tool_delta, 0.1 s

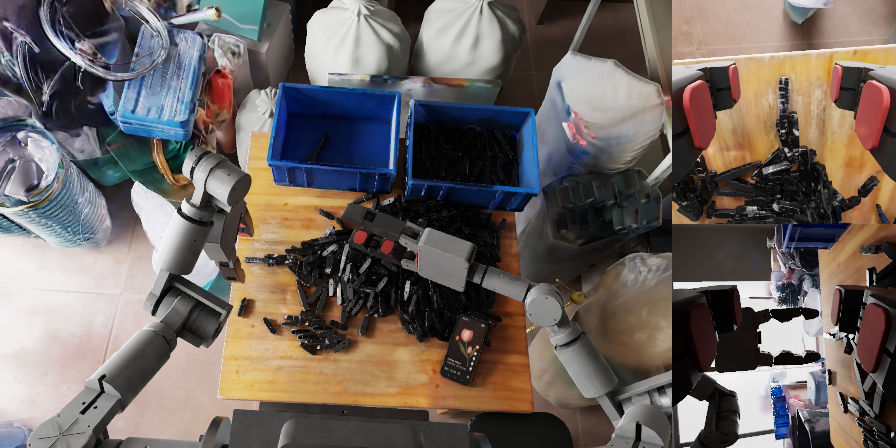R 41 1120 495, -88 17 44, 15 99 -8, 106. L -245 1248 473, 0 100 0, 16 0 99, 106. Camera 1291, 0 91 41, 100 0 0

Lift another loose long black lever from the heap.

R500500500500500500499 L500500500500500500499
